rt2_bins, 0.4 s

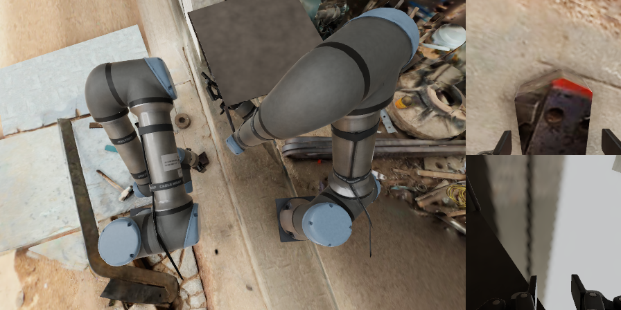R 553 38 465, 52 69 50, -77 63 -8, 38. L 311 131 37, 13 -20 -97, 83 56 0, 88. Camera 81 -1 1054, 24 -5 -97, -7 -100 4

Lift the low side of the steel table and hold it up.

0 128 129 130 128 128 128 219 127 128 125 128 128 130 0
